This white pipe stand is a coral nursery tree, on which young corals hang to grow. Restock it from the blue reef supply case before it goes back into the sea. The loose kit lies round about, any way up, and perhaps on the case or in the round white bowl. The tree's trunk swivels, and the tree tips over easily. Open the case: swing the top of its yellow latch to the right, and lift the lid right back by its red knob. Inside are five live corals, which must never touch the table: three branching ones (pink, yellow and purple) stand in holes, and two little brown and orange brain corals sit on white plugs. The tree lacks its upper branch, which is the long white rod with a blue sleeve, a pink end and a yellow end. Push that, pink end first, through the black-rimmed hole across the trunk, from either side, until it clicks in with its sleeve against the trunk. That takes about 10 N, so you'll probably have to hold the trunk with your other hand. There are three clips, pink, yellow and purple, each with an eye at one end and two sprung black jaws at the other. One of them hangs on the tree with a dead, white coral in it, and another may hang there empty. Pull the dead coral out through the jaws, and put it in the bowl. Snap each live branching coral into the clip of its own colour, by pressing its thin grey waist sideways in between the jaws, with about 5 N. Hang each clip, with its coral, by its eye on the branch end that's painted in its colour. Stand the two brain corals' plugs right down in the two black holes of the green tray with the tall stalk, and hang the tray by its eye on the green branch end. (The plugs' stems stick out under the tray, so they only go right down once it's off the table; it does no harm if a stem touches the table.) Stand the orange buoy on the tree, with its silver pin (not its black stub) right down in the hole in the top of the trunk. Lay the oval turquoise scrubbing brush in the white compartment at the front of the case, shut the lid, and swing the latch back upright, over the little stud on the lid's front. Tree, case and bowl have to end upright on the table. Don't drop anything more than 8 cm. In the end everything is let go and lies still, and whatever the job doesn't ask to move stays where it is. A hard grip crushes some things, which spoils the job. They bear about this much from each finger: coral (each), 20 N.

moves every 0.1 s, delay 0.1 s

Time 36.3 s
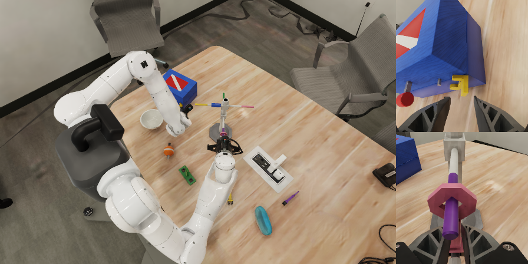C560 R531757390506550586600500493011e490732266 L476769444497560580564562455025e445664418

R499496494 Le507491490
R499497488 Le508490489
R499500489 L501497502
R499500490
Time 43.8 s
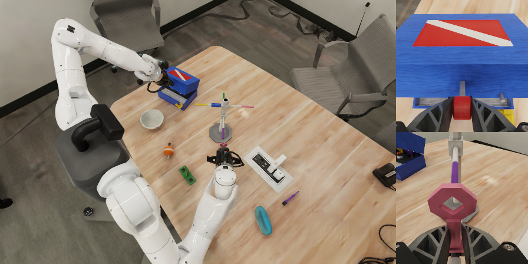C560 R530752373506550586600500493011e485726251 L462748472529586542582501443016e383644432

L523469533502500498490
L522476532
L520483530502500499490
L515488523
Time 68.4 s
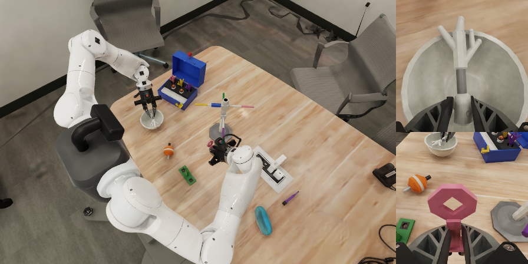C560 R515745369454568557573492568011e511709263 L436780437512586450405495470018e393660439

L501506500
L501504500
hold
L502500500
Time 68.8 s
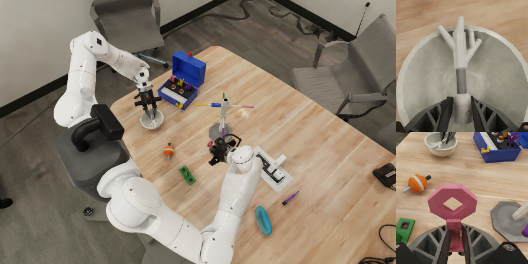C560 R515745369454568557573492568011e511709263 L436781437512586450405495470018e394661439

hold
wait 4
L500500500500501500514
L500500500500501500512
L500500500500500500508
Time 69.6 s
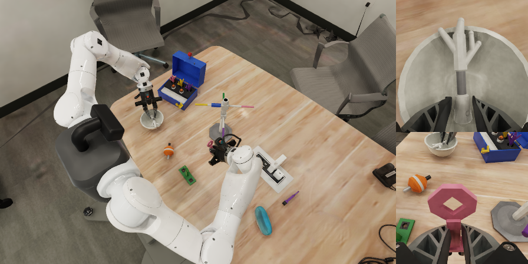C560 R515745369454568557573492568011e511709263 L437781437511586450404496471029e395661439

hold
hold
hold
L499491504
L498483508501501500500
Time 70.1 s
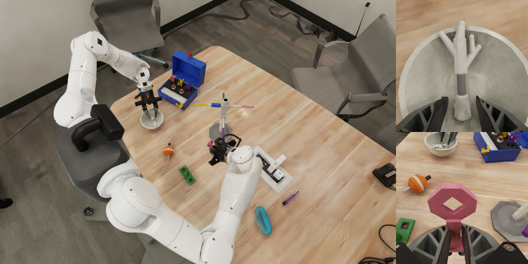C560 R515745369454568557573492568011e511709263 L436780438511586450404495471029e394659438

L498470512
L496460512
L506459504500496499500
L515463495499492499500
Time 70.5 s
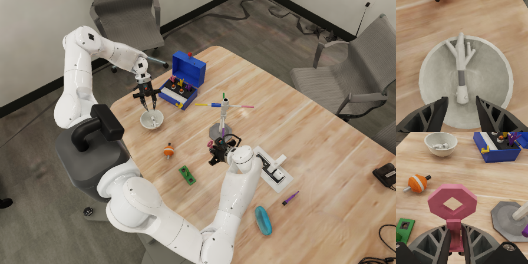C560 R515745369454568557573492568011e511709263 L436768442511586451405496471029e390654437

L510479493499495499500
L502494498
L498500499
hold
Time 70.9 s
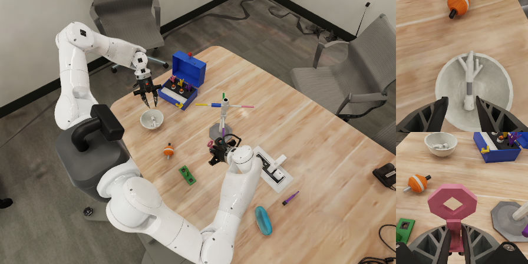C560 R515745369454568557573492568011e511709263 L440761440515586451406497465029e387649435

hold
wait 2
L517488489499492499494
L534477478499484498494
L542469474499482497487
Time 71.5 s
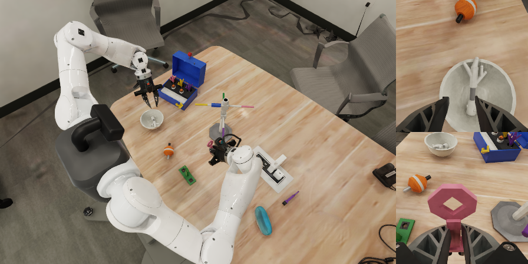C560 R515745369454568557573492568011e511709263 L444758437520585452410497457026e385647434

L541467475499482497487
L541466477499482497488
L541467477499483497491
L542468477499483497493
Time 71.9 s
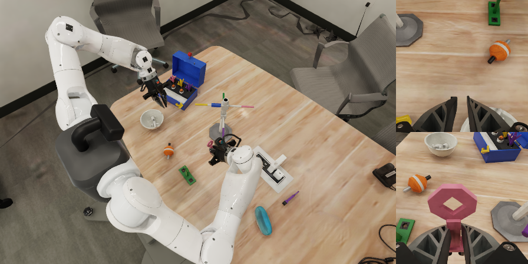C560 R515745369454568557573492568011e511709263 L461745428536583458426499433008e382640430

L543469476499483497495
L537475479499485497500
L532480481500488498500e503496498
L529483483500489498500
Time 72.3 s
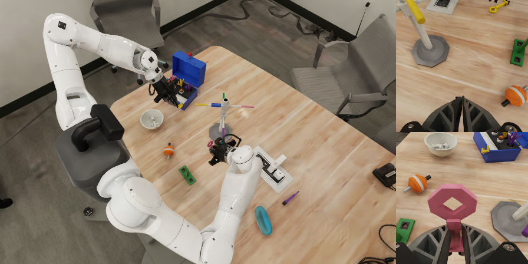C560 R515745369454568557573492568011e511709263 L477734420549581468445500417000e382635427

L519489488500494498504
L518492489499494499500
L526489488499489499500
L530486484500489498500
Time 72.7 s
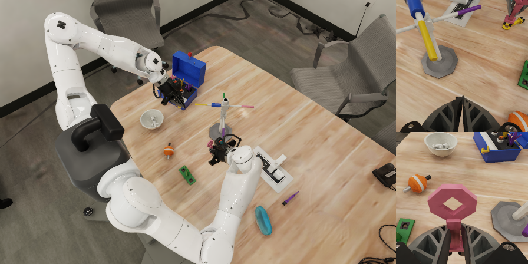C560 R515745369454568557573492568011e511709263 L488728415556580476460500408000e386634426

L531488484500489498500
L532489486499487498500
L529490488499489499500
L530491492500489499500
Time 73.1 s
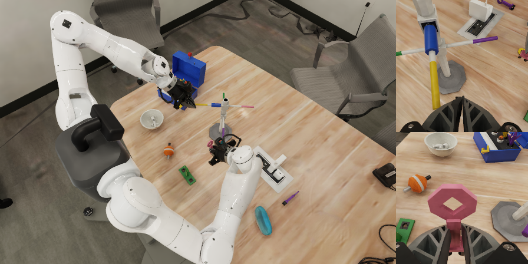C560 R515745369454568557573492568011e511709263 L500723410561578485477500403000e394631425

L534491497500486498500
L526493497500490498500
L521507496500497499500
L523520498
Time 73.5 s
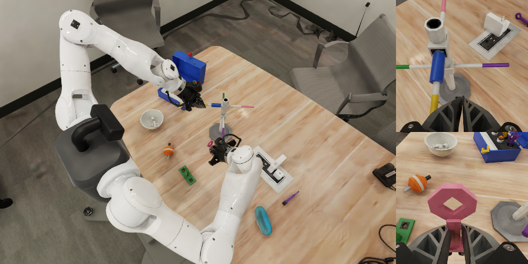C560 R515745369454568557573492568011e511709263 L511722409564576494491500400000e404630423

L518520502
L512513506500502500500
L507505510500504500500
L503502513500504500500
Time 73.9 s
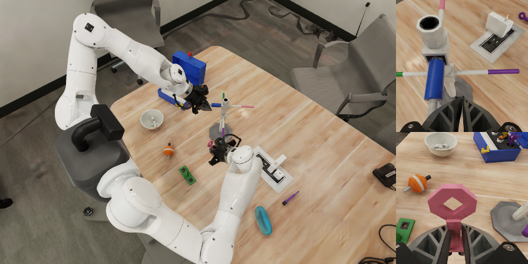C560 R515745369454568557573492568011e511709263 L516728411564577492488500401000e410633424

L502500515500504500500
L501501516500504500500
L501501516500504500500e497508507
L501501516500504500500e497508507
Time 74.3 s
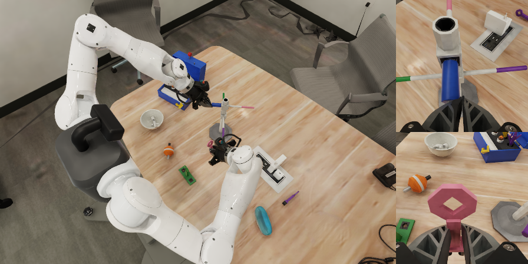C560 R515745369454568557573492568011e511709263 L516728416563577489482500402000e410634425

L504500517499506500500
L505500518500508500500
L508500522500510500500
L511500521500513500500
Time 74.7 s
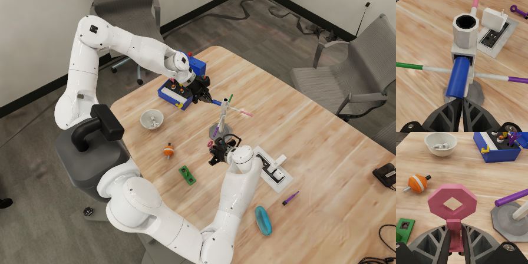C560 R515745369454568557573492568011e511709263 L518728422561577481471500404000e411638427

L515500522501514499500
L517500520501514500500
L519501517500513500500
L522500514500513499500
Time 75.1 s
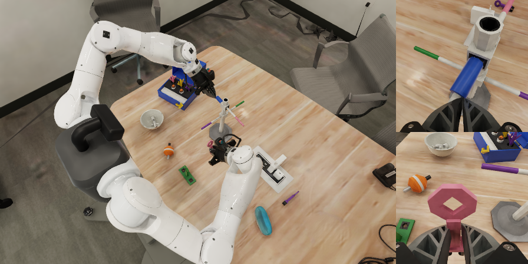C560 R515745369454568557573492568011e511709263 L523728429556577469452499412000e419643427

L520500510501512499500
L519499507501510500500
L518499504500509500500
L517499503501509499500
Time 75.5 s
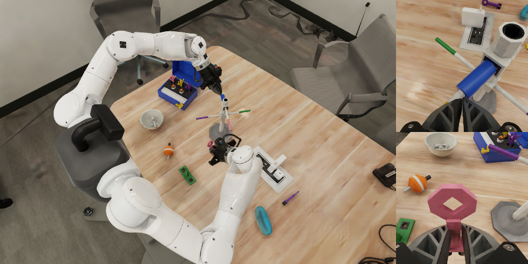C560 R515745369454568557573492568011e511709263 L531728433549577459437499423000e431651426

L505500502501504499500
L495500500
L487494502
L485489506
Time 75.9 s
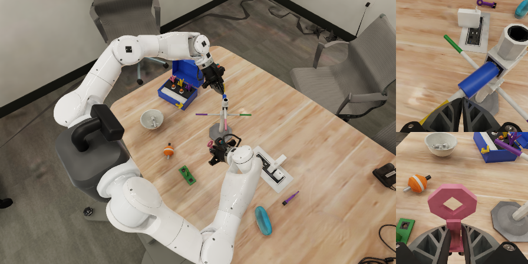C560 R515745369454568557573492568011e511709263 L531728433548577458434500425000e433653425

L485482510
L484477512
L490484508
L497495503
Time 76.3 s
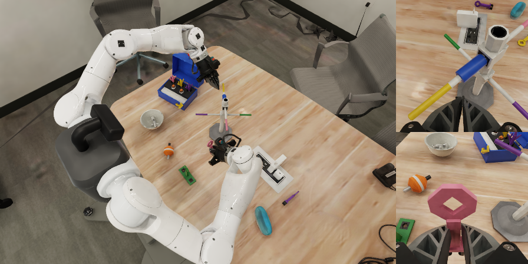C560 R515745369454568557573492568011e511709263 L525721437548577458434500425000e428649426

L499502499
hold
hold
L490502503505506500500
L481503506510513499500
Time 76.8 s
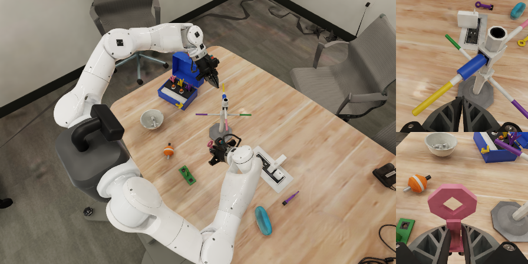C560 R515745369454568557573492568011e511709263 L524720438548577458433502426000e427648426

L478502509511515499500
L477504510511515499500
L477506510511515498540
L477507511511515498540
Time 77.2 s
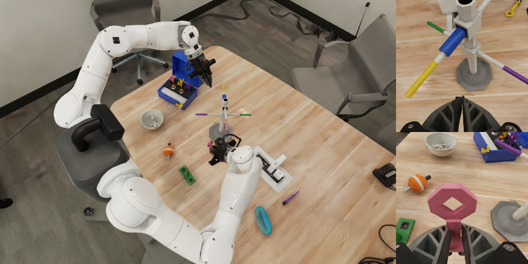C560 R515745369454568557573492568011e511709263 L515722441540583461418514444006e424645427

L477509512511516499538
L478510513511516499519
L478511514511515498507
L477511515510515498500
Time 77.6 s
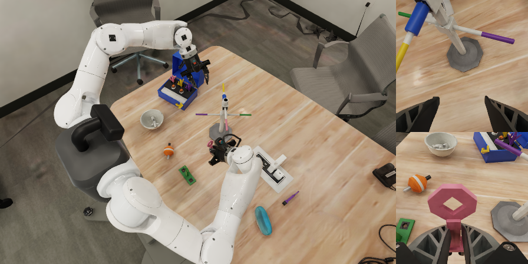C560 R515745369454568557573492568011e511709263 L505727448533589468407524471049e420643427

L477512515510516498500
L478513516510516498500
L477513516510516498500
L477513518510515498500
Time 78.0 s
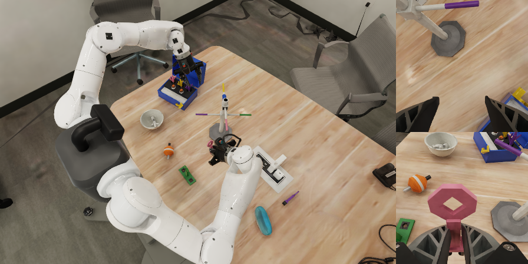C560 R515745369454568557573492568011e511709263 L495733454529592474404530498049e416642429

L478512518510515498500
L478512518510516498500e481507509
L479512518510516498500e478510511
L482512518509516496500
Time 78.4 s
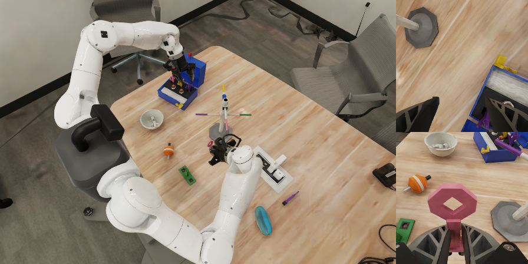C560 R515745369454568557573492568011e511709263 L487738462526595482407530523049e411643431

L482512518508516497500
L481512518508516497500
L482511519509516496500
L482511519509516496500
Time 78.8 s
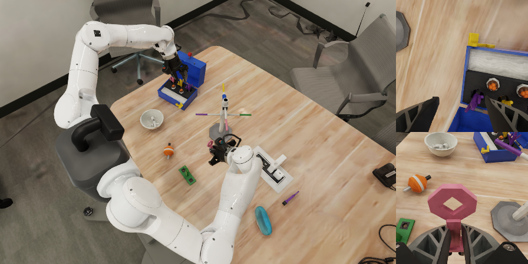C560 R515745369454568557573492568011e511709263 L479743471526596490417528549049e403648434

L483511518508516497500
L483511518508516497500
L484510520508515496500
L484510521508515496500
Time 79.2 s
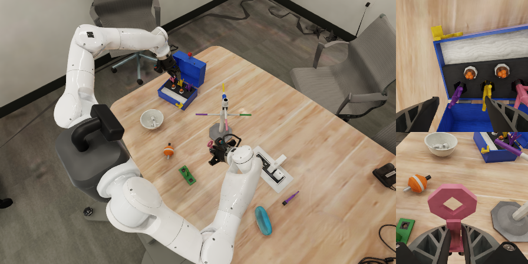C560 R515745369454568557573492568011e511709263 L471748479528596496434523571049e395654437

L485510521509516496500e494503501
L485510520509516496500e499500500
L483511521509516497500
L485510520508516497500
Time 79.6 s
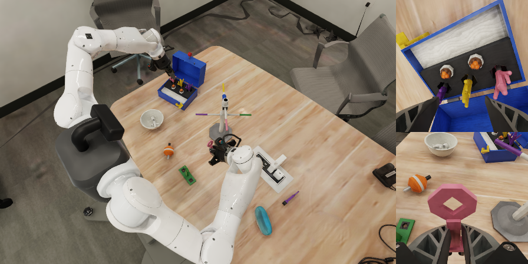C560 R515745369454568557573492568011e511709263 L465752489535594501458515589049e392657438

L489508512504509499500
L491507511504508499500
L493506511505510497500
L491507511505509498500
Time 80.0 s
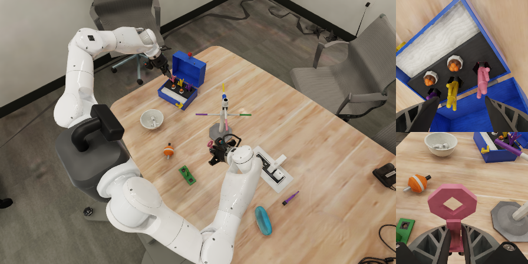C560 R515745369454568557573492568011e511709263 L461755494538592503473509596049e392659438

L494505507503505499500
L496504506502505499500
L496504506502506499500
L495504506503505499500
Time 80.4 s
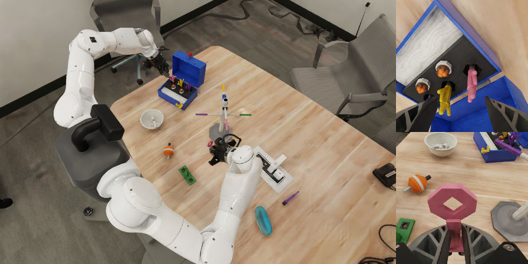C560 R515745369454568557573492568011e511709263 L459757496540592503480506598049e392660439

L497503504503504499500
L497504504502504499500
L496504504502505499500
L497504505502504500500
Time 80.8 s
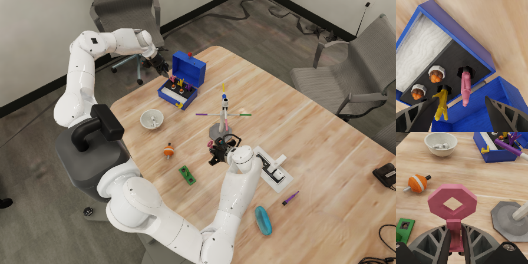C560 R515745369454568557573492568011e511709263 L458759499542591504488501599049e392662439

L499502503
hold
hold
hold
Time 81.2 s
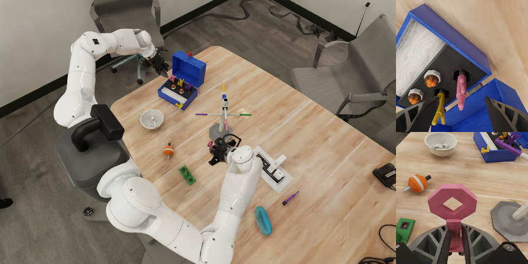C560 R515745369454568557573492568011e511709263 L457759499542591504489501599049e393663439

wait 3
L504512500501500499494
L508524500501501499494
L510528499501501500487
L512523502501500500487
L511519502501500499490
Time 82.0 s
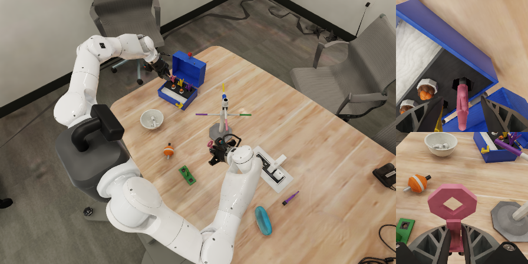C560 R515745369454568557573492568011e511709263 L460768499543590504491500600037e397668440

L509517502
L507513502
L506510502
L503504501500499500494
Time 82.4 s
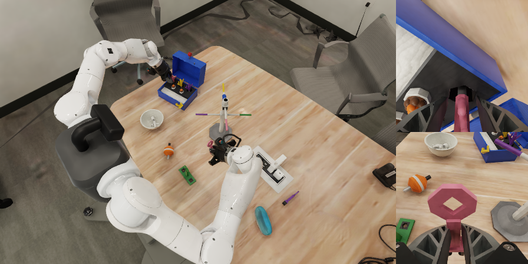C560 R515745369454568557573492568011e511709263 L464775500543590505491499600030e402673440

L501501500499499500494
L501499501500500500488
L501500501500500500490
L501500500500500500494
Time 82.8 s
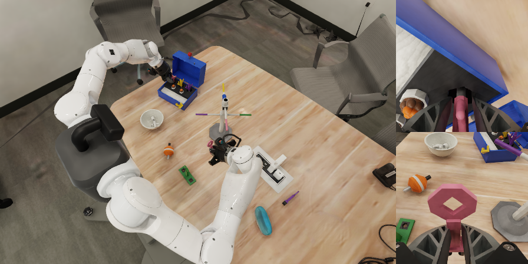C560 R515745369454568557573492568011e511709263 L464775500543590505490499600019e403674440

hold
hold
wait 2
L500500500500500500494
L500500500500500500494
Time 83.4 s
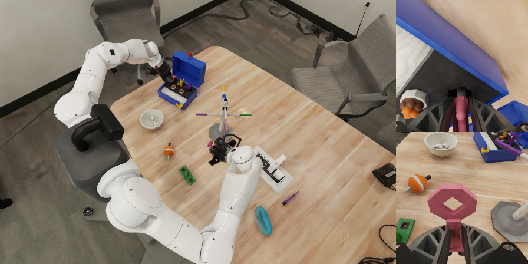C560 R515745369454568557573492568011e511709263 L464775500543590505490499600015e403674440

L500500500500500500495
L500500500500500500495
L500500500500500500495
L500495500500500500504
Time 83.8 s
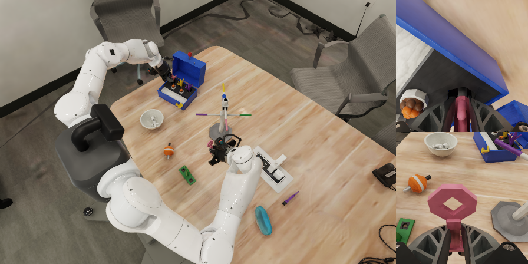C560 R515745369454568557573492568011e511709263 L464775500543590505490499600013e403674440

L500491500
L499484501
L497480501
L498475501
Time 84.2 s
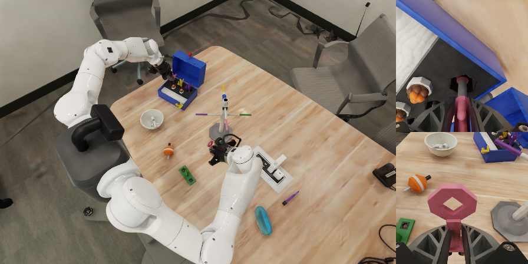C560 R515745369454568557573492568011e511709263 L465770500543590505491499600013e402671440

L497474500
L498470500
L498468500
L499480501
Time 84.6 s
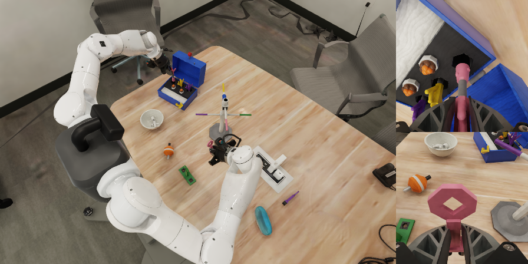C560 R515745369454568557573492568011e511709263 L465758500543590505490499600013e398664439

L498495500
L496502499
L497501500
L498501501
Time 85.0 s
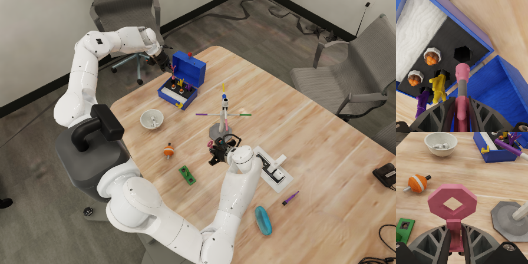C560 R515745369454568557573492568011e511709263 L465755500543590505491499600013e397662439

L498501501
L498501501
L498501501
hold
hold
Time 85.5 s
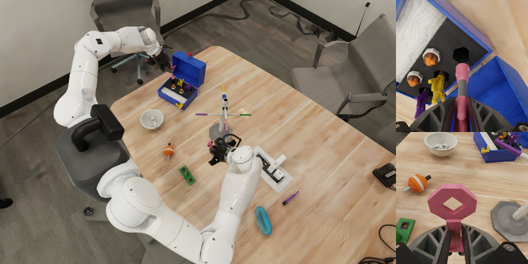C560 R515745369454568557573492568011e511709263 L465755500543590505490499600013e396661439

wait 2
L490490487496493500500
L481480475491487499500
L487480468488485498500
L494487467487485498500
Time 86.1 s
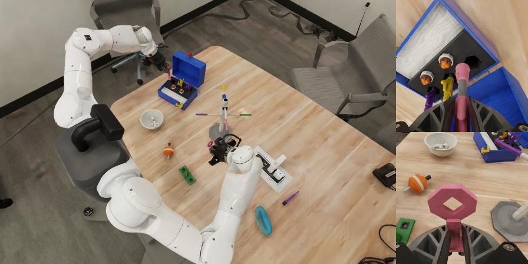C560 R515745369454568557573492568011e511709263 L458750493542591502475509596013e386658437

L500491466487486498500
L502494467488486498500
L505496466488486498500
L507497465487486498500
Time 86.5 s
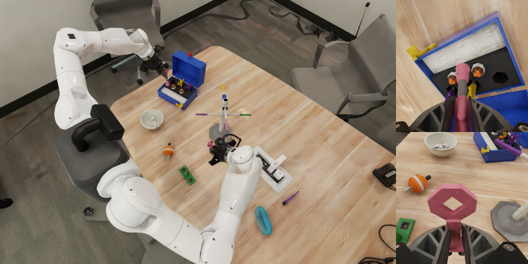C560 R515745369454568557573492568011e511709263 L458748480544590495455526585013e376657435

L509497465486487498500e490498496
L510498465487487498500e494494496
L509501466488487500500
L511502464487488500500
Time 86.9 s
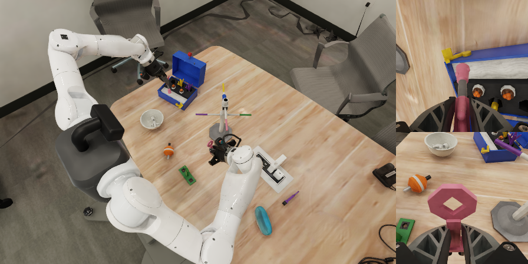C560 R515745369454568557573492568011e511709263 L461748466547587488439542567013e372657434

L512502464486488499500
L512503464486488500500
L507502477492493500500
L508502477493494501500
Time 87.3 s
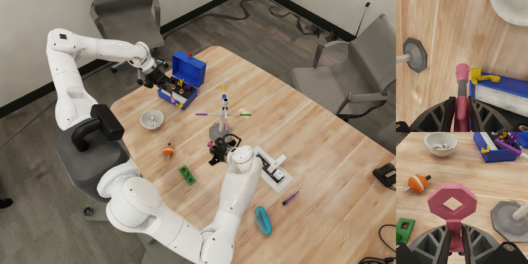C560 R515745369454568557573492568011e511709263 L465749454550584481431552549013e371656434

L513502471489490500500e507493500
L509502475491494501500
L507504476492494502500
L512504471489491501500
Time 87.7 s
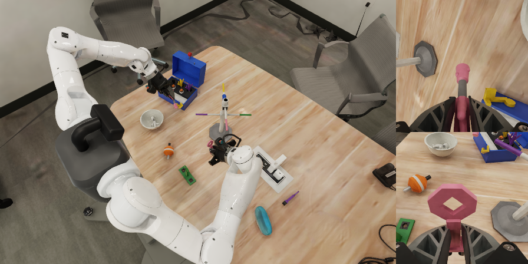C560 R515745369454568557573492568011e511709263 L469749445552582476425558534013e373654434

L510504473491494501500
L511503474491494501500
L515503469489492501500
L512503472490494501500
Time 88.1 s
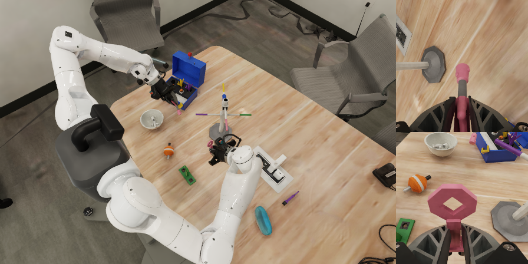C560 R515745369454568557573492568011e511709263 L474751434555578471422560515013e376654435

L513503473490495501500
L516504470489493501500
L514503471490495501500
L514503471490495501500
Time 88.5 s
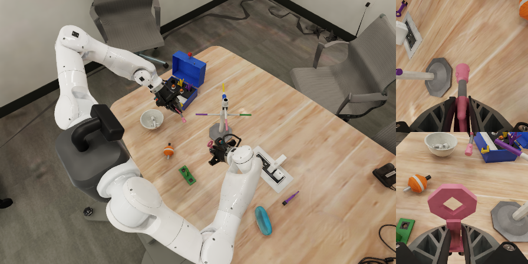C560 R515745369454568557573492568011e511709263 L480753422557574464420559496013e383654436

L518503469488494501500
L516503470489495501500
L516503472489495501500
L518503468488495501500
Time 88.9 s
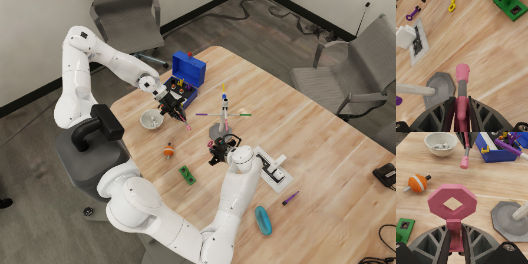C560 R515745369454568557573492568011e511709263 L485754412559569459420557481013e388656437

L517504470489496501500
L518503470489496501500
L520504469488496501500
L519503471488497501500
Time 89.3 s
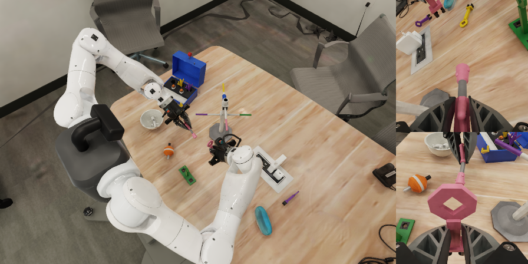C560 R515745369454568557573492568011e511709263 L492756401561563452421550465013e396659438

L519503472488497501500e519516502
L521503471488496500500e520518501
L520503471488496500500
L520503470488497500500
